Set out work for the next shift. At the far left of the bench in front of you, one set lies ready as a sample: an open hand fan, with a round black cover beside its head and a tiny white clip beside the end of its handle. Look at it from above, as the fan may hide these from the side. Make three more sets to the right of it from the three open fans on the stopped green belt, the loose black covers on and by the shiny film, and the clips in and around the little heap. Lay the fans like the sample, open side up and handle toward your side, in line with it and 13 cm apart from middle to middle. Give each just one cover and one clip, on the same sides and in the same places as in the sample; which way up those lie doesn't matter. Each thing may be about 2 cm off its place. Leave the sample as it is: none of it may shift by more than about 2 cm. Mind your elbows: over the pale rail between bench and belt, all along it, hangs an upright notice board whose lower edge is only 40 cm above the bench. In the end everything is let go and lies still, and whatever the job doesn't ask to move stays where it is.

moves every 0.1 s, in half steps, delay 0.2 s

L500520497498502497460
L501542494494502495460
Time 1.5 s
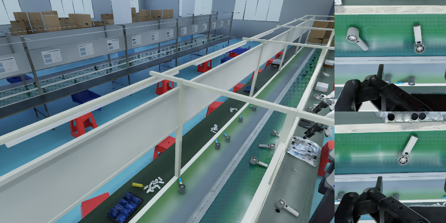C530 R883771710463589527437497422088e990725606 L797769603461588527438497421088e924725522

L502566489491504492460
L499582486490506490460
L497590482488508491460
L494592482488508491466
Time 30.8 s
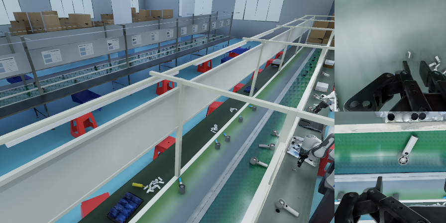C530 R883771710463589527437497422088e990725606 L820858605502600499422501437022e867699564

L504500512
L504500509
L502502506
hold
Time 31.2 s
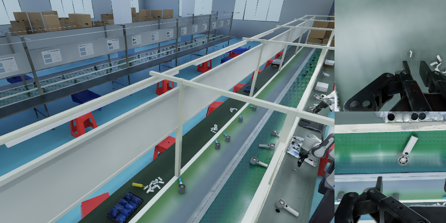C530 R883771710463589527437497422088e990725606 L820858606502600499423501436022e867699564

hold
hold
hold
hold
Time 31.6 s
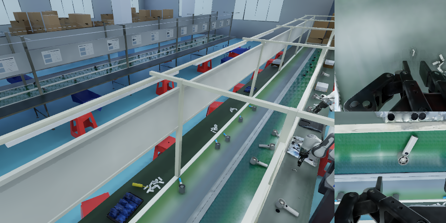C530 R883771710463589527437497422088e990725606 L820858607502600500424501435022e867699564

L501506494
L502512493
L504514492498502497500
L503518490
L503520490496504495500
L500520490496504495500
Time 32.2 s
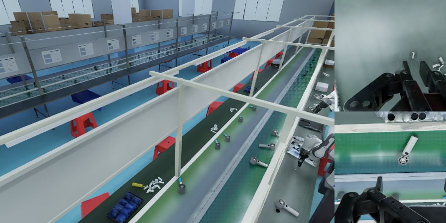C530 R883771710463589527437497422088e990725606 L821859606502600500425501434022e867699565

L498522491496504495500
L497522492496504498500
L495520494496506498500
L494520495496506498500
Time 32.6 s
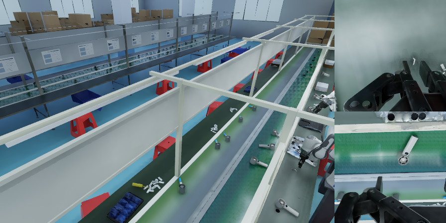C530 R883771710463589527437497422088e990725606 L822860605504600499425502434022e865699567

L494520495498506497500
L492518499498506497500
L488516501
L488514504
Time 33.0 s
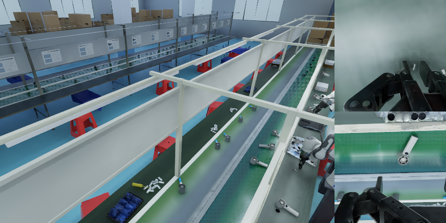C530 R883771710463589527437497422088e990725606 L823863604505600498425502434022e863700569

L486512505
L486512505
L486512505
L488512504
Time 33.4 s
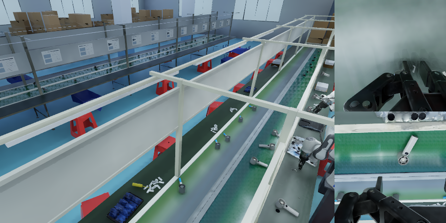C530 R883771710463589527437497422088e990725606 L823864603505600497425502434022e862700571

L489512506
L489512506
L490510507
L490510507
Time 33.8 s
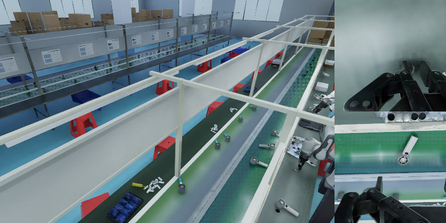C530 R883771710463589527437497422088e990725606 L823865603505600497425502434022e861701573

L489510508
L490512510
L492512509
L492512509
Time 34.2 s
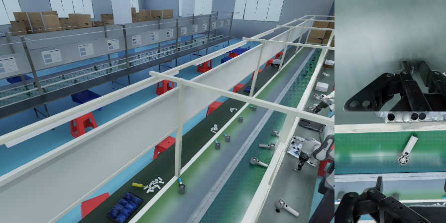C530 R883771710463589527437497422088e990725606 L822866603505600497425502434022e860701574

L492512509
L500500500500500500500
hold
hold
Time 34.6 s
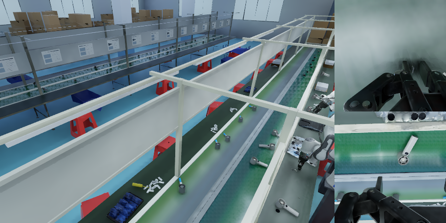C530 R883771710463589527437497422088e990725606 L822866603505600497426502433022e860701575

hold
hold
hold
L500502500
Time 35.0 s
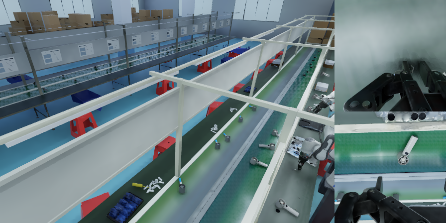C530 R883771710463589527437497422088e990725606 L822866603505600497426502433022e860701575

hold
L500504500
L500504500500500500478
L500506500500500500478
L500506500500500500481
L500506500500502500491
L500504500
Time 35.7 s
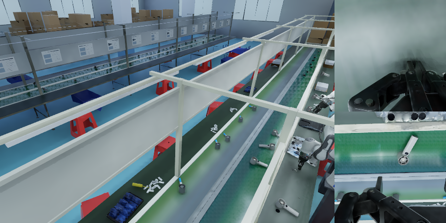C530 R883771710463589527437497422088e990725606 L822866603505600498426502433010e860701575

L500504500
L500496500
L500486500
L498470501
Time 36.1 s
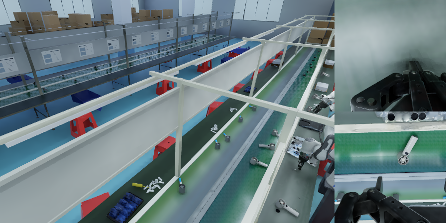C530 R883771710463589527437497422088e990725606 L822866603505600498426502432003e860701575

L498454501
L500450500
L502450496
L504462492
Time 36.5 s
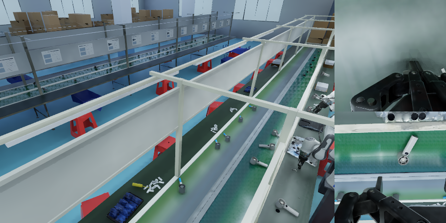C530 R883771710463589527437497422088e990725606 L821865604504600497425501434003e861701573

L504474489
L506482488
L505488486
L503490488
